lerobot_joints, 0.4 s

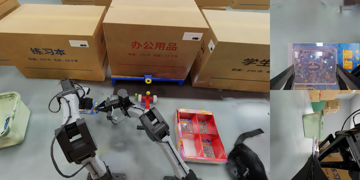R joints 40 149 106 42 -70 -90, 356 304 131, -34 94 -1, 2 2 100, 2. L joints 31 102 84 -52 13 29, 372 374 144, 41 -2 -91, -3 -100 1, 68. Camera -57 55 863, 62 2 -79, 5 -100 1
{"right_j1.pos": 40.2, "right_j2.pos": 149.3, "right_j3.pos": 105.7, "right_j4.pos": 41.6, "right_j5.pos": -70.0, "right_j6.pos": -89.9, "right_grip.pos": 2, "left_j1.pos": 30.5, "left_j2.pos": 101.9, "left_j3.pos": 84.3, "left_j4.pos": -52.1, "left_j5.pos": 13.1, "left_j6.pos": 29.4, "left_grip.pos": 69}

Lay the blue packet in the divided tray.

{"right_j1.pos": 40.2, "right_j2.pos": 149.2, "right_j3.pos": 105.6, "right_j4.pos": 42.6, "right_j5.pos": -70.1, "right_j6.pos": -90.5, "right_grip.pos": 0, "left_j1.pos": 28.8, "left_j2.pos": 99.6, "left_j3.pos": 81.9, "left_j4.pos": -50.4, "left_j5.pos": 11.9, "left_j6.pos": 27.4, "left_grip.pos": 28}
